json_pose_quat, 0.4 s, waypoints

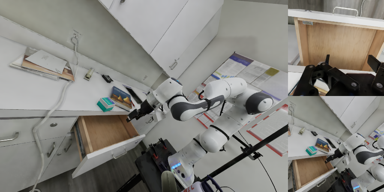R 371 352 72, 15 0 -99, -8 100 -1, 88. Camera 156 789 374, 49 -83 -26, -59 -54 61
{"arm": {"position": [0.371, 0.352, 0.072], "rotation": [0.075, -0.039, 0.996, -0.002], "gripper": 0.088}}

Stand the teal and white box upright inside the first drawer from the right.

{"arm": {"position": [0.532, 0.420, 0.104], "rotation": [0.005, -0.146, 0.989, 0.001]}}
